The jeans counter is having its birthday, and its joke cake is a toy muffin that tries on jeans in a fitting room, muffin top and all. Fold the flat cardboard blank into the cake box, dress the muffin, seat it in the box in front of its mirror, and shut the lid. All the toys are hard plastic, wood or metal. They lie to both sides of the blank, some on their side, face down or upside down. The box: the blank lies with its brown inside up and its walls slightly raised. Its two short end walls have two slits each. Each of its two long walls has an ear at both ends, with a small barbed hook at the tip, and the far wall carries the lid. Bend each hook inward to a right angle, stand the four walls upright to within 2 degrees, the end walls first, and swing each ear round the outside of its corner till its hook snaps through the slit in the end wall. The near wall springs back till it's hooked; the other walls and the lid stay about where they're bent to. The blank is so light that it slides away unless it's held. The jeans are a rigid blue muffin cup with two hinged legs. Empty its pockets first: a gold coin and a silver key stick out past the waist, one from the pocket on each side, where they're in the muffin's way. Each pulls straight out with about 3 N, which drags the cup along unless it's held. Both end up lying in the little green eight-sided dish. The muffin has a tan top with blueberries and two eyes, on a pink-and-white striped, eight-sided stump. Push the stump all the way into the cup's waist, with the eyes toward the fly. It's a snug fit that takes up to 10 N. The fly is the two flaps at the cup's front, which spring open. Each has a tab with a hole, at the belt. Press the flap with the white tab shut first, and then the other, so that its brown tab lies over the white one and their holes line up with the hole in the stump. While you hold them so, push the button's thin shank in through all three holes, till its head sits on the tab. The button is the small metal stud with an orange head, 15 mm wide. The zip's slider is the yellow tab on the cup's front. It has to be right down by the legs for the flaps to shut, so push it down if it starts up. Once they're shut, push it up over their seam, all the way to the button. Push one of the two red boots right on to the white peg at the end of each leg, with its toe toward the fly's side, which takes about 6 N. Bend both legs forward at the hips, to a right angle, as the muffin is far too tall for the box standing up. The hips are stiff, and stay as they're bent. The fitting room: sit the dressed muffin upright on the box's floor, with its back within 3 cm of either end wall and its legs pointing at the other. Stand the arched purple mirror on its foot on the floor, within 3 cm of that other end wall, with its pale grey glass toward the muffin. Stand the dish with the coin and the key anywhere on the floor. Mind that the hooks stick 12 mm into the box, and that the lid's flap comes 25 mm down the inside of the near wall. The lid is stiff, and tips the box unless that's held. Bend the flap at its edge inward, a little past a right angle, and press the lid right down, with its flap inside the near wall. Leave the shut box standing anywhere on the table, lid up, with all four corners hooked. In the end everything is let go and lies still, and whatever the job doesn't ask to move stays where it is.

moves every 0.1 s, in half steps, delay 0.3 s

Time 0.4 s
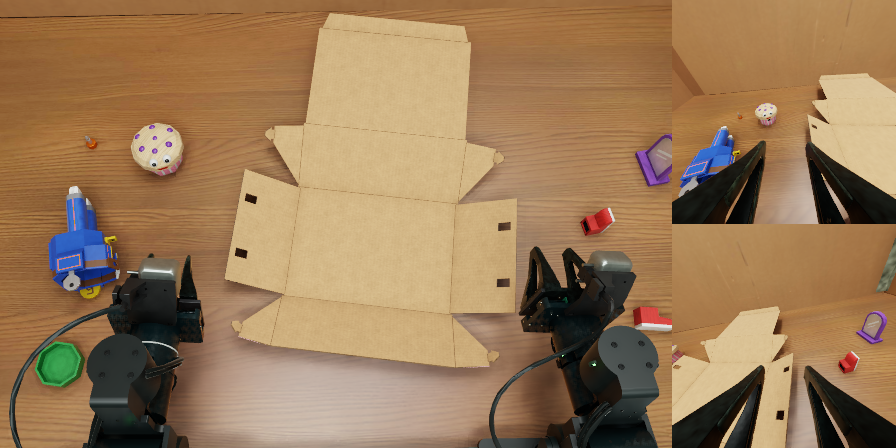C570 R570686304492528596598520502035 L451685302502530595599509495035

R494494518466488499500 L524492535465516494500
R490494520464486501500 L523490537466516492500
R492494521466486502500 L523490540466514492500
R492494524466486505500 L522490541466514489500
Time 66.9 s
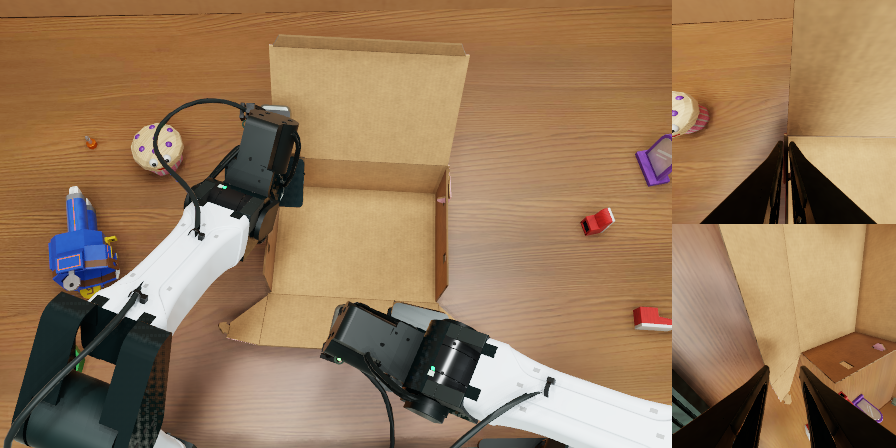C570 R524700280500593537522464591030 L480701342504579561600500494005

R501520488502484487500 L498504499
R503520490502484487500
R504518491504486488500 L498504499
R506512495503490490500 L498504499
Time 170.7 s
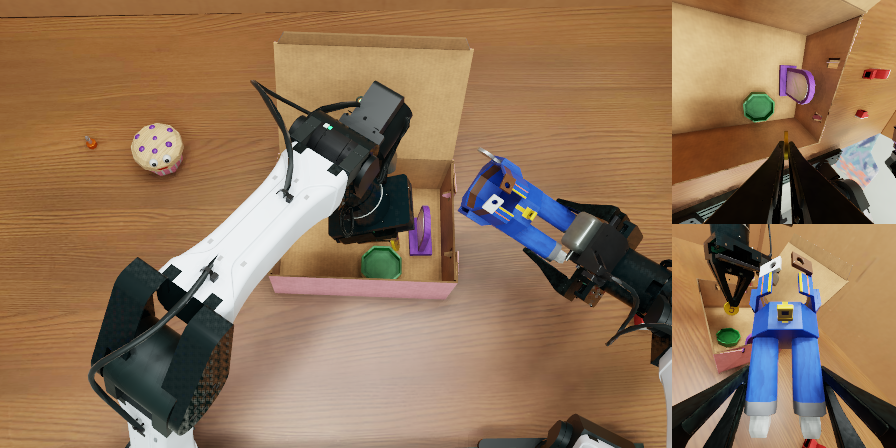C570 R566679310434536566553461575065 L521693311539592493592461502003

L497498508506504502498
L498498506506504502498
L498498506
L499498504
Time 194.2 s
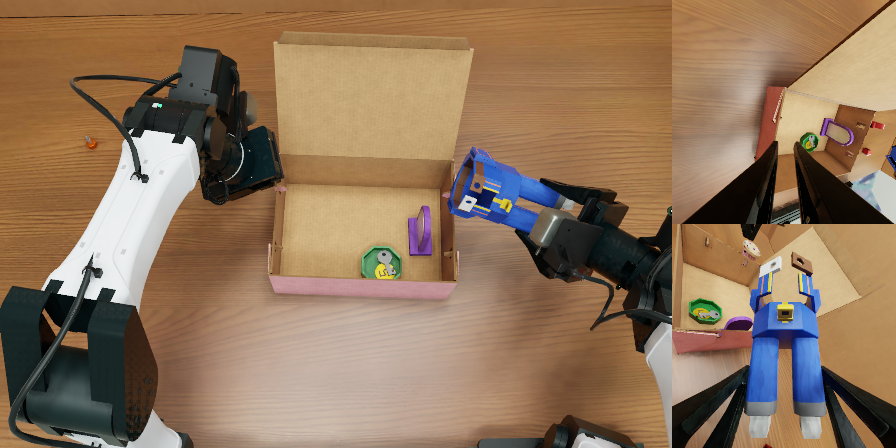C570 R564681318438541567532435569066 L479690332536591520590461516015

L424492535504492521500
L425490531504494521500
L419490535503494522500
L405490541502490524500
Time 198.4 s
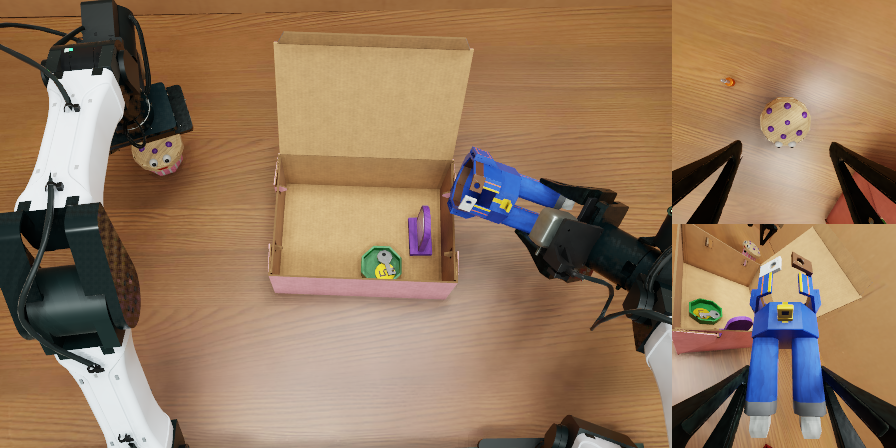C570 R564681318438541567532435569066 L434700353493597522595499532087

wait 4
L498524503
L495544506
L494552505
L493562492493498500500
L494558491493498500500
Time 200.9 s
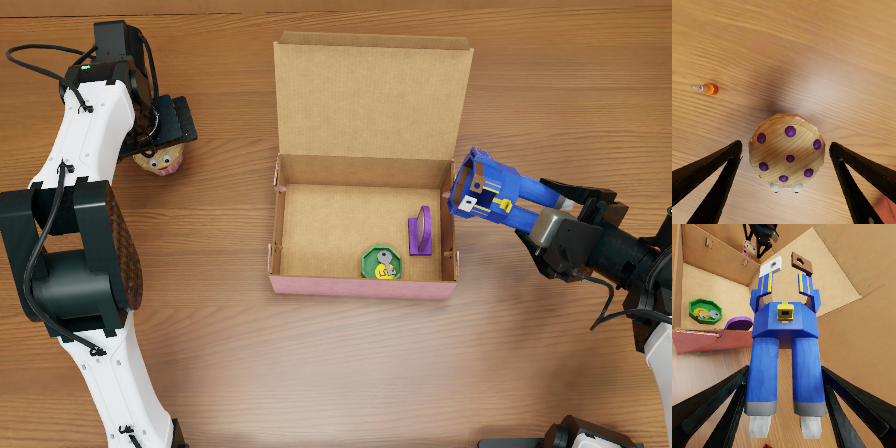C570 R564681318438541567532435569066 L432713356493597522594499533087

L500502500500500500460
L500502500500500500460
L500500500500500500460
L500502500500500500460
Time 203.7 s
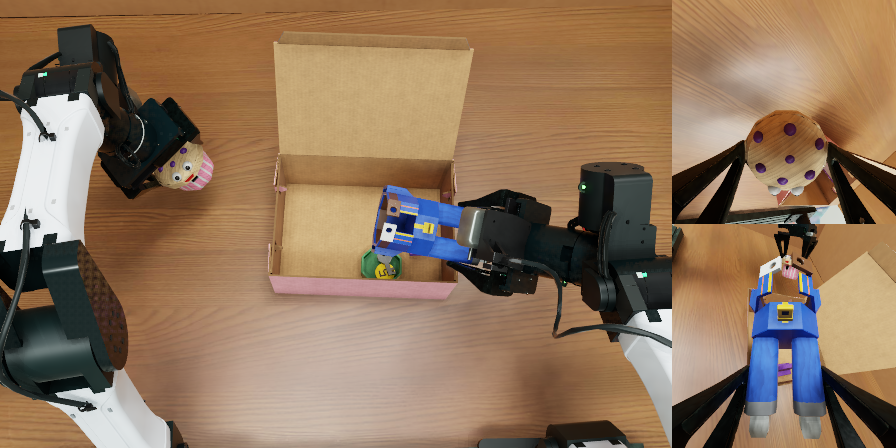C570 R539675306428558537519464592066 L449693339532593519570463562077

L596422474493490450490
L584428478497492458490
L589424474495492454490
L594418468490492450490
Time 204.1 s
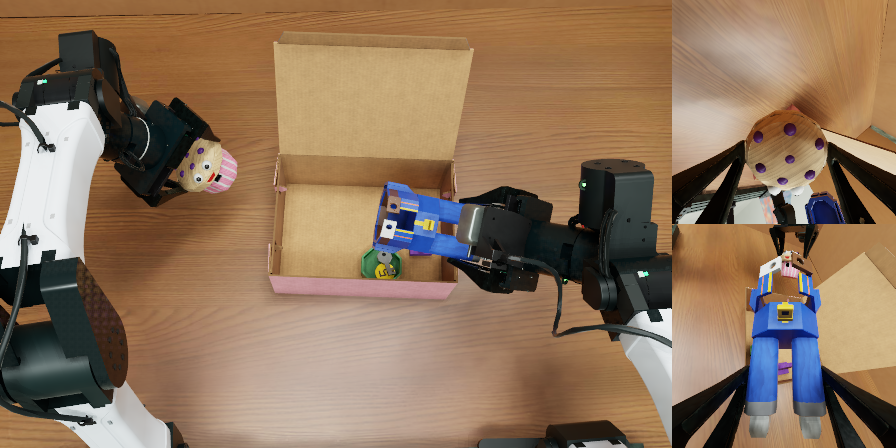C570 R539674306429559538519464591066 L458688335548586519555454569077

L581422475494494458490
L588420473490496453490
L594418468485496449490
L580424470489498457490
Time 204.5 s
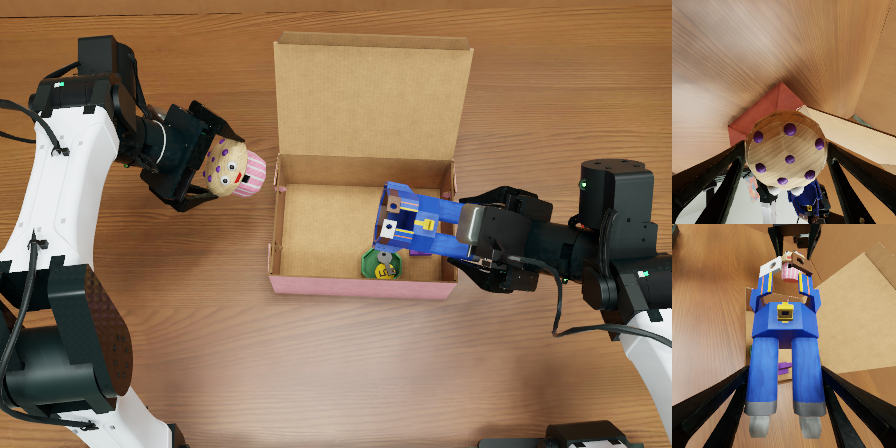C570 R539674307429559538519464591066 L468685333561578515544451575077

L587418467485498454490
L589414467481498451490
L575420469485500459490
L575418469484502458490
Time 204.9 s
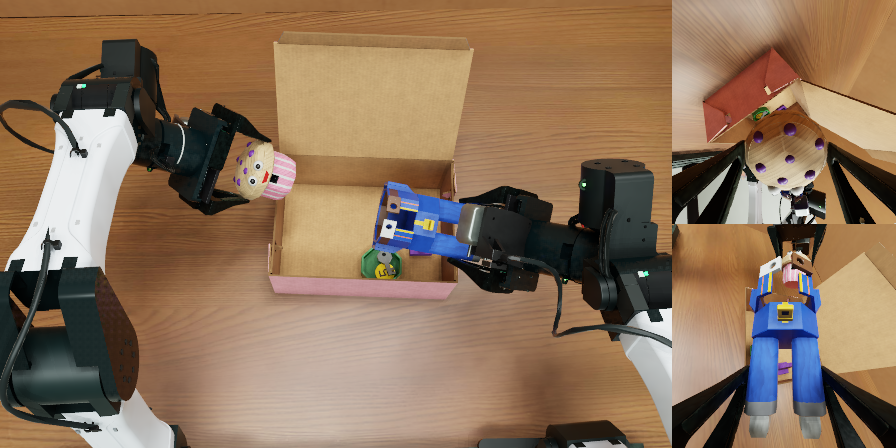C570 R539674307429559538519464591066 L478681330572569511535451580077

L570420470484502458490
L571422471483504460490
L558430473486502465490
L550434477488502469490
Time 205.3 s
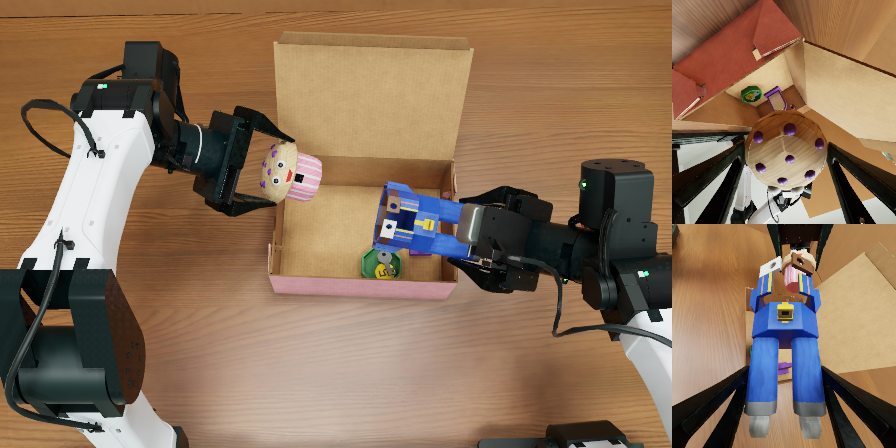C570 R539674307429559538519464591066 L487677328581559505527455585077

L547438477487504470490
L546438479489504472490
L544440481490504473490
L539444481489504474490
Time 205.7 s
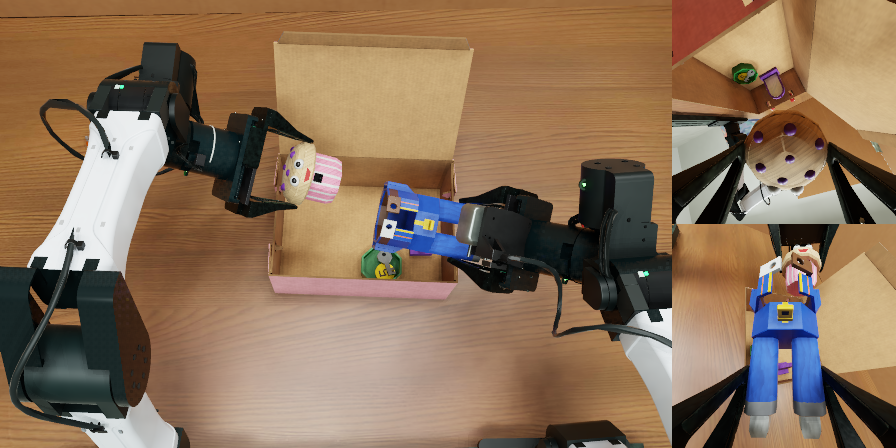C570 R539674307429559538519464591066 L493674325586551501523459588077

L538446483491504476490
L536446485491504476490
L536448485491504476490
L531452488492504477490
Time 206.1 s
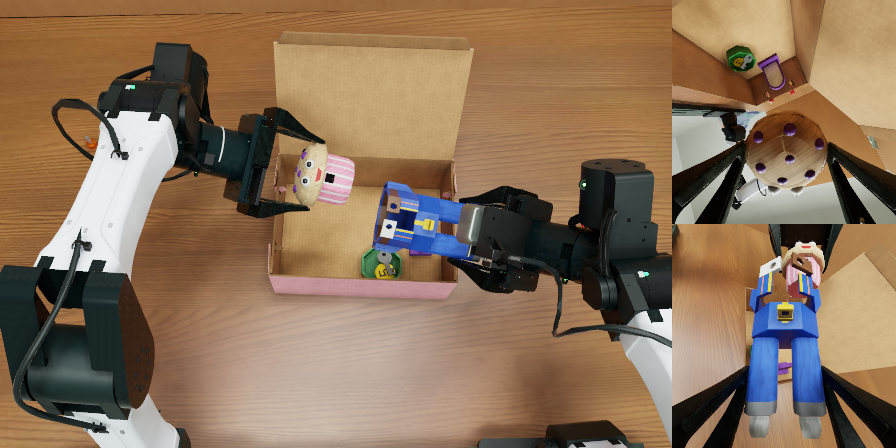C570 R539674307429559538519463591066 L496672324588547498522462590077

L526454489496504479490
L522458491497504480490
L520458493498504483490
L520460493498504483490
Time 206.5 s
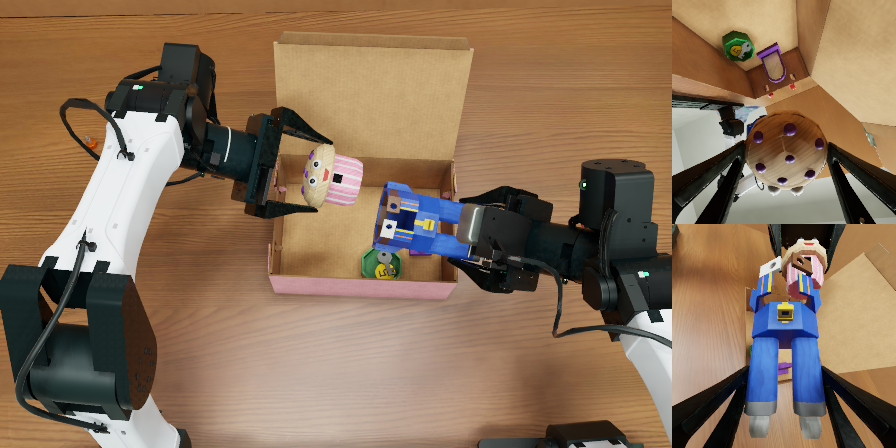C570 R539674307429559538519463591066 L499671323590543496521465591077

L519458492499504484490
L516460495501502486490
L511464498501500488490
L506474499502500491490
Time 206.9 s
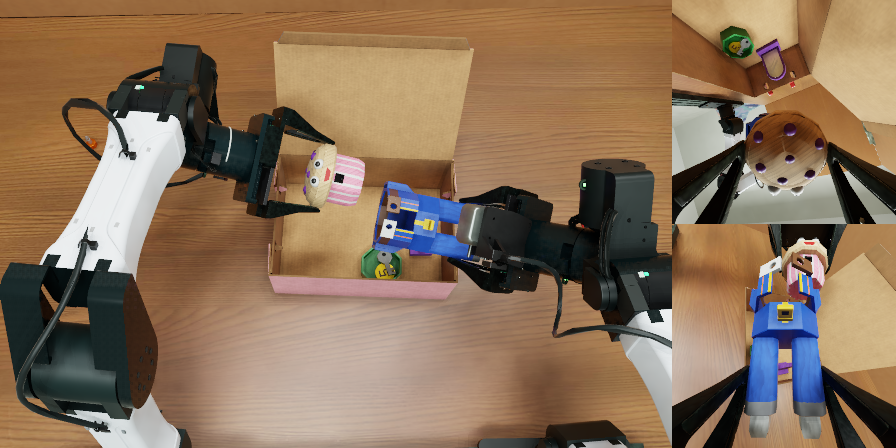C570 R539674307429559538519463591066 L500670323591541495521465591077

L504480498
L501486498
L500492497
L498492499
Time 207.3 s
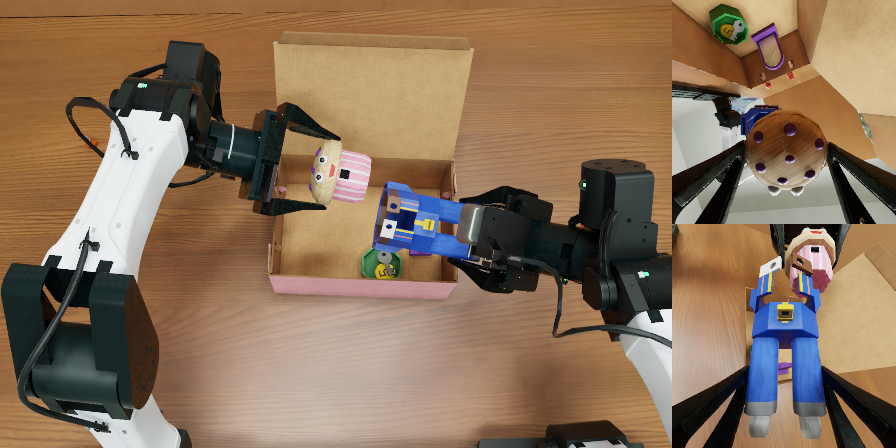C570 R539674307429559538519463591066 L501667322593536494519465592077

L498494499
L498494499
L498496499
hold
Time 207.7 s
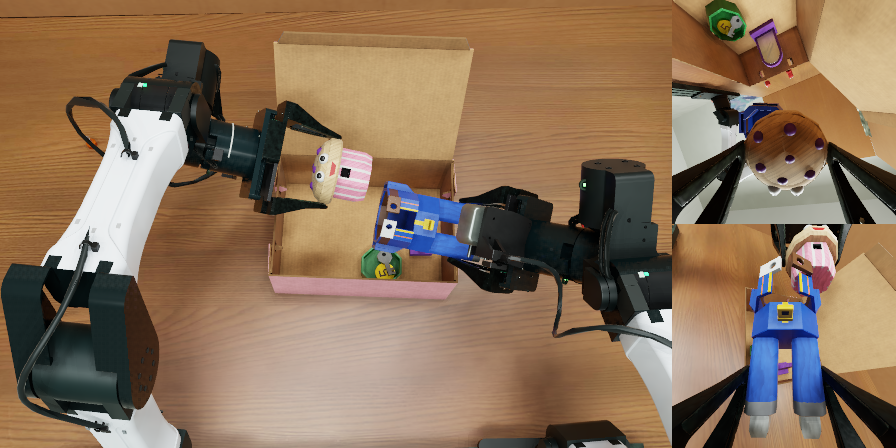C570 R539674307429559538519463591066 L501666322593535494519465592077

hold
hold
hold
hold
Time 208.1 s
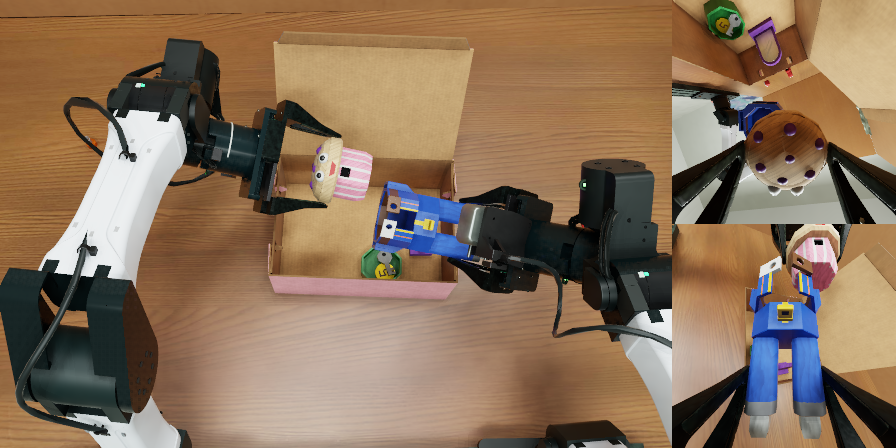C570 R539674307429559538519463591066 L501665322593535494519464591077

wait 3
L502512484500500497490
L504520471498500493490
L503524465493500492490
L505524464489500494490
L506522465491500496490
L506518465491500496490
L504516468491502496490
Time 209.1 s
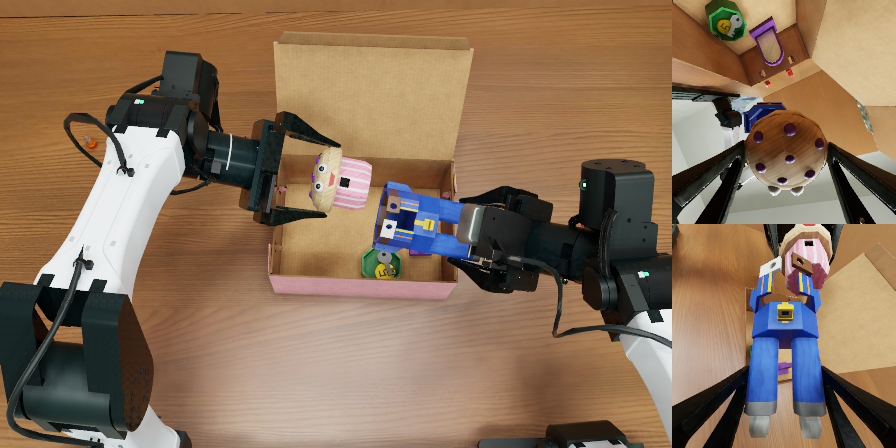C570 R539674307429559538519463591066 L501667319594534496518461590077

L503516472490502497490
L508518479491500496490
L514516481492500497490
L520512483490500497490
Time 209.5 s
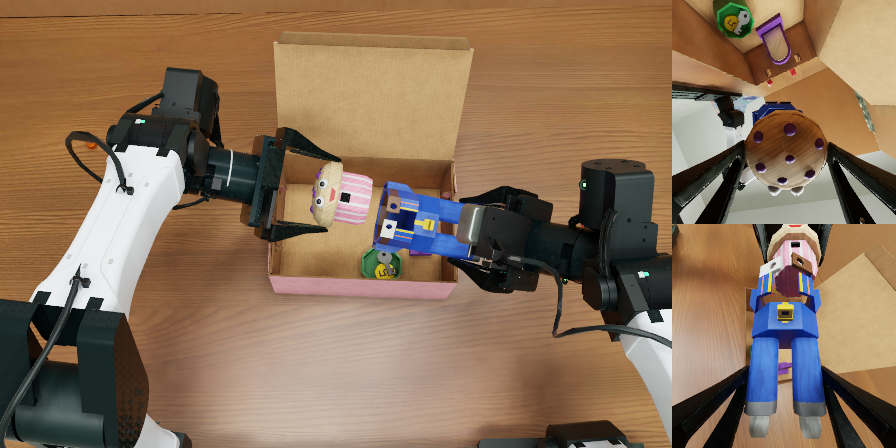C570 R539674307429559538519463591066 L502668316594534496518461590077

L515512484487500498490
L508514486487500498490
L503516490488500499490
L504514491491500498490
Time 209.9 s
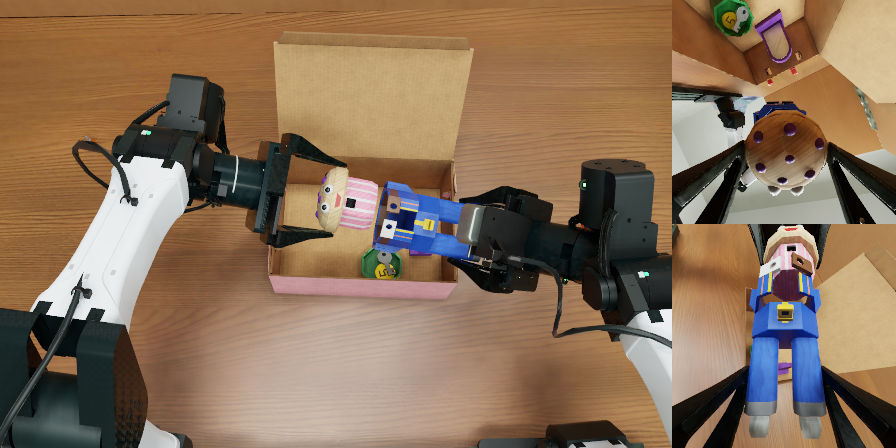C570 R539674306429559538519463591066 L503668314594533496518460590077

L503514492491500498490
L503514490491500498490
L502512491491500498490
L502506494
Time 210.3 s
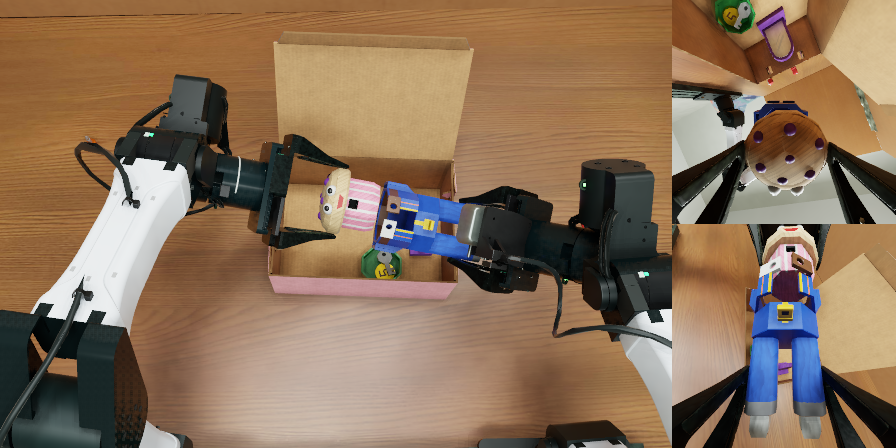C570 R539674306429559538519463591066 L504669314594533495518461590077

L501502498
hold
hold
hold
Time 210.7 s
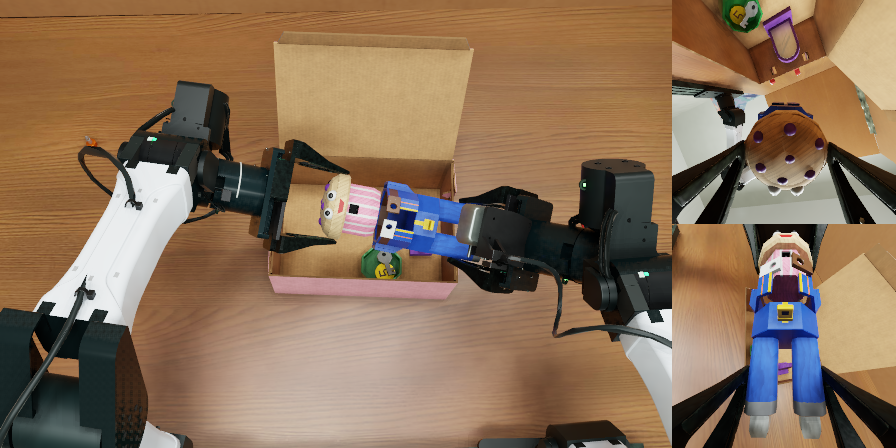C570 R539674306429559538519463591066 L504670313594533494518464592077

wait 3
L507502500
L514504498
L521502496
L523502492
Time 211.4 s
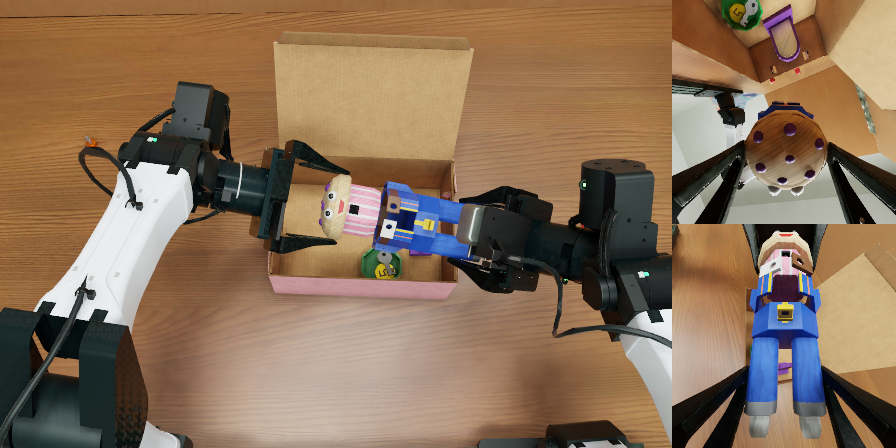C570 R539674306429559538519463591066 L504670313595532494518464592077

L528498493
L530500493
L530502493495496504490
L528504493494494505490
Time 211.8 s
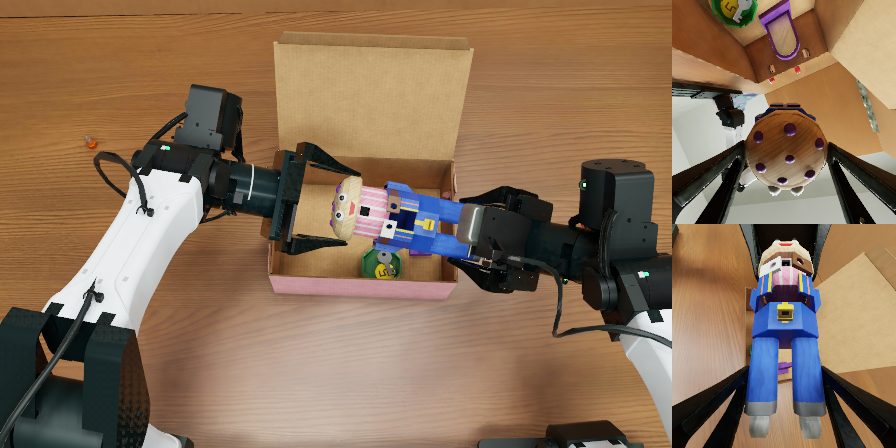C570 R539674307429559539519463591066 L508671312595531494518462591077

L517502498495494506490
L519500492494498505490
R497498498 L522498487496502502490
R497498498 L525496484497506500490
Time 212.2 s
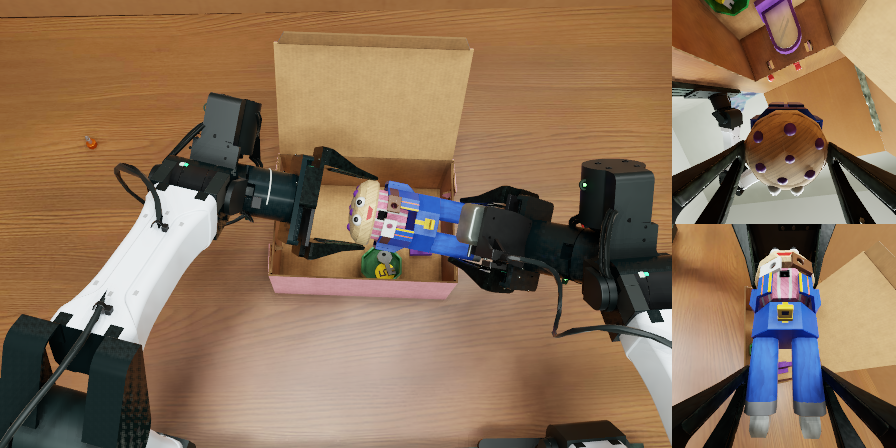C570 R539674307430560539519463591066 L513672311595530494518462591077

R496498499 L518496486
R491494498501496506490 L513496490
R488490496501494508490 L513494490
R484486495503492510490 L513494490
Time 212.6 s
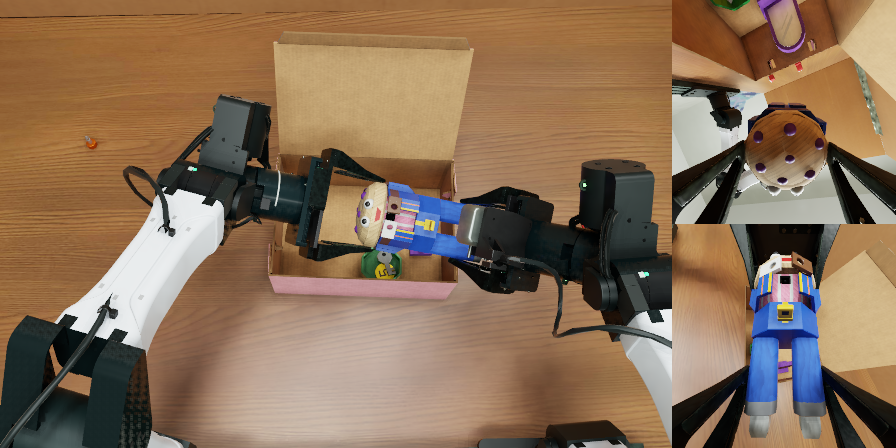C570 R539674306430560539519463591066 L515672311595531493518464592077

R480484493502490511490 L513496490
R480484493502490511490 L513496490
R480484493502490511490 L513496490
R480484493502490511490 L513494490
R480484493502490511490 L513496490
R480484493502490511490 L513494490
R480484493502490511490 L513496490
R480484493502490511490 L513494490
R480484493502490511490 L513496490
R480484493502490511490 L513496490
R480484493503490510490 L513494490
R480484493502490511490 L513496490
R480484493502490511490 L513496490
R480484493502490511490 L513496490
R480484493503490510490 L513496490499504502514
R480484493503490510490 L513494490499504502512
R480484493502490511490 L513494490499504502510
R483488492503490510490 L509496494
R483488492504490508490 L509496494
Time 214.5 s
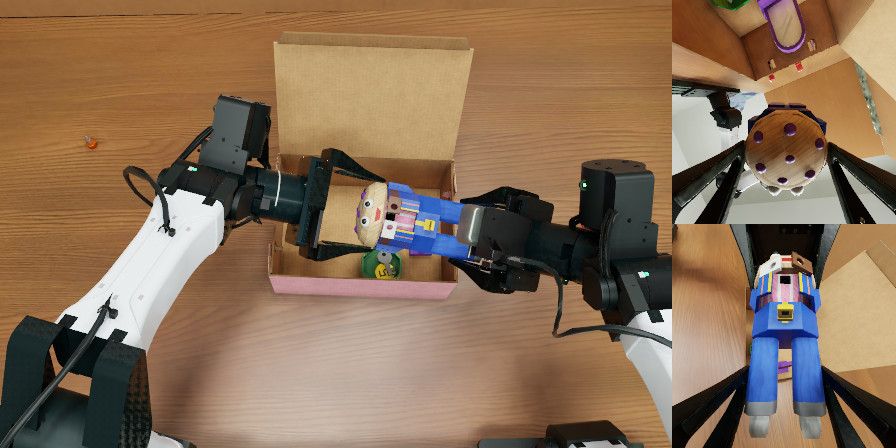C570 R539674307429559539519463591066 L515672311595531493518465592082

R483488492504490508490 L509496494
R483488492502490507490 L490492500503500502500
R483488492502490507490 L472488504
R485490494502490507490 L447482511506498502500
R490492497504494505490 L429478522513498502500
